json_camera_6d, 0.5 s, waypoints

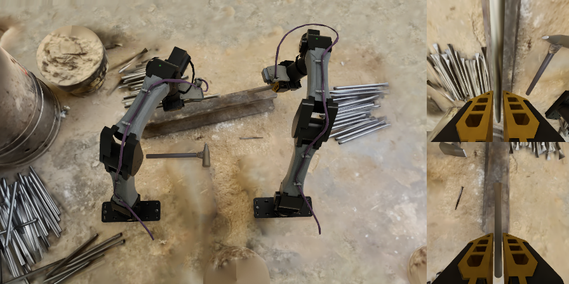R 210 -193 1216, -53 32 78, -25 -94 22, 10. L -129 -129 1174, 1 23 97, 20 95 -23, 10. Camera 1248, 0 -25 -97
{"right": {"position": [0.210, -0.193, 1.216], "rotation": [-0.810, 0.081, -0.581, -0.249, -0.944, 0.216], "gripper": 0.010}, "left": {"position": [-0.129, -0.129, 1.174], "rotation": [0.980, -0.195, 0.036, 0.198, 0.952, -0.232], "gripper": 0.010}}

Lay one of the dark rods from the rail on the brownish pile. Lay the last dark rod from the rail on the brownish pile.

{"right": {"position": [0.209, -0.198, 1.184], "rotation": [-0.811, 0.122, -0.573, -0.250, -0.957, 0.149], "gripper": 0.000}, "left": {"position": [-0.132, -0.124, 1.166], "rotation": [0.980, -0.195, 0.049, 0.201, 0.948, -0.249], "gripper": 0.000}}
